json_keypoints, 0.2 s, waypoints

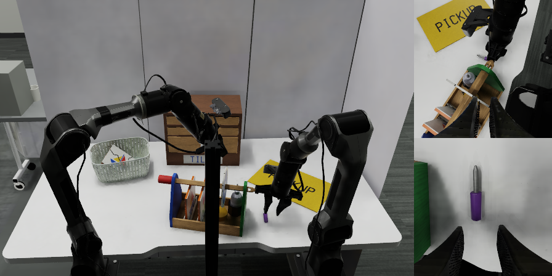R 202 -208 54, 0 19 -98, -5 -98 -19, 32. L 183 -44 294, 17 -54 -82, -95 -31 0, 9. Camera -657 28 870, 84 -3 -54, -4 -100 0
{"right": {"points": [201.6, -230.5, 172.1, 203.2, -182.5, 59.1, 200.6, -233.5, 49.4]}, "left": {"points": [162.9, 21.2, 392.7, 169.7, -48.5, 294.1, 197.3, -39.5, 294.0]}}

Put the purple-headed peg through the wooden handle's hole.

{"right": {"points": [206.6, -221.5, 148.4, 208.0, -173.0, 35.5, 206.1, -224.6, 25.6]}, "left": {"points": [161.7, 20.9, 392.5, 169.4, -48.6, 294.0, 195.9, -40.1, 294.0]}}
